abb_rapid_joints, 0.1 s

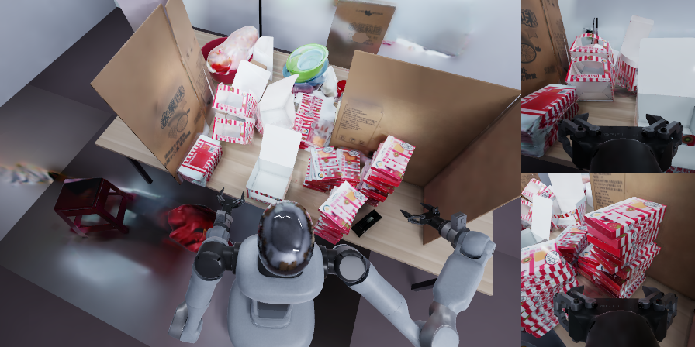R joints -130 39 108 96 40 -30 -69, 296 -589 339, 73 31 -60, 36 -93 -5, 102. L joints 110 -73 -34 -129 -16 13 -3, 421 222 201, 95 -13 -27, -14 -99 0, 102. Camera -184 43 1466, 48 3 -87, 4 -100 -1
T_ROB_R: MoveAbsJ [-130.1,39.2,108.2,96.2,39.8,-30.0,-69.1], vmax, fine, tool0;
T_ROB_R: g_MoveTo 101.8;
T_ROB_L: MoveAbsJ [109.6,-72.6,-33.9,-129.1,-15.8,13.4,-2.7], vmax, fine, tool0;
T_ROB_L: g_MoveTo 101.8;

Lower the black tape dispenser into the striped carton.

T_ROB_R: MoveAbsJ [-135.3,43.2,107.3,105.8,46.6,-39.0,-54.6], vmax, fine, tool0;
